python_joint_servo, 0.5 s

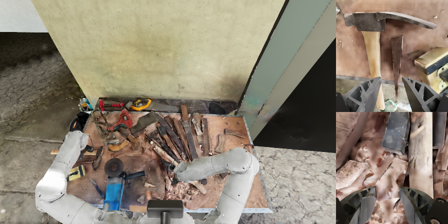R joints -151 63 129 -125 134 24 -35, 324 -79 37, 21 8 -97, 72 -68 10, 36. L joints 144 26 -123 -70 -5 2 -66, 443 571 117, 10 29 -95, -99 1 -10, 32. Camera -56 -7 1174, 64 0 -77, 2 -100 1
right.servo_j([-2.636, 1.099, 2.246, -2.190, 2.333, 0.427, -0.603])
right.gripper.move(0.036)
left.servo_j([2.522, 0.456, -2.150, -1.222, -0.086, 0.029, -1.148])
left.gripper.move(0.032)

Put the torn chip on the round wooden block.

right.servo_j([-2.567, 1.075, 2.266, -2.214, 2.373, 0.469, -0.598])
right.gripper.move(0.030)
left.gripper.move(0.033)
